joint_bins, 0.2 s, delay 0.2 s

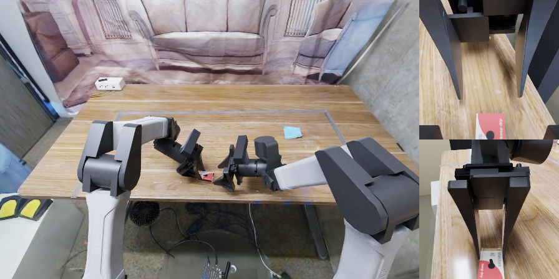R joints 19 113 50 31 -52 -26, 369 7 40, 23 92 -32, 97 -25 0, 66. L joints -9 133 97 -64 57 104, 389 73 18, -21 -81 -54, -96 28 -3, 32. Camera -14 25 626, 69 2 -73, 2 -100 -1

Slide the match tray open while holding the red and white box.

129 128 128 126 128 127 228 128 128 128 128 128 128 99
